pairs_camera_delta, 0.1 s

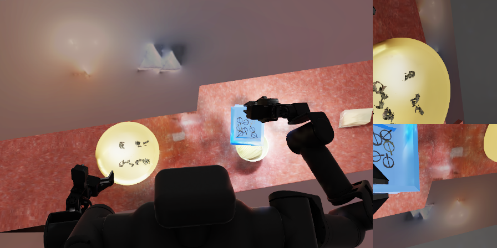R 230 -58 1143, -50 -10 86, 0 -99 -11, 13. L -329 164 1176, 18 -54 82, 98 19 -8, 107. Camera 1280, -1 -32 -95

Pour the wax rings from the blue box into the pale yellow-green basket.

R: position x=+44 y=-14 z=-11 rotation rx=+10.1 ry=+6.5 rz=-1.2 grip=-13
